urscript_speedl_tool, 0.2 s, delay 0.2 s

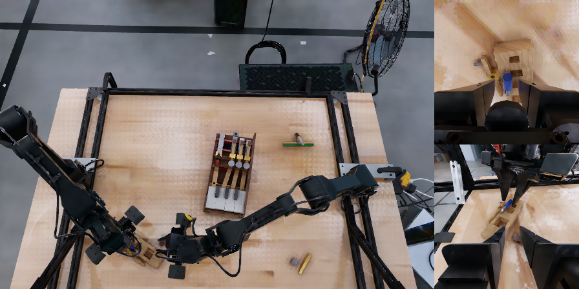R -148 995 123, -86 51 8, 9 -1 100, 23. L -250 1000 127, 30 92 -27, 67 0 74, 28. Camera 1040, 2 91 42, 100 -2 0

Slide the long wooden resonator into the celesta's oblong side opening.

speedl(in_tool([0.000, 0.000, 0.000, 0.00, 0.00, 0.00]), a=5) # right
rq_move(182) # right
speedl(in_tool([-0.003, 0.002, 0.002, 0.00, 0.00, 0.00]), a=5) # left
rq_move(166) # left
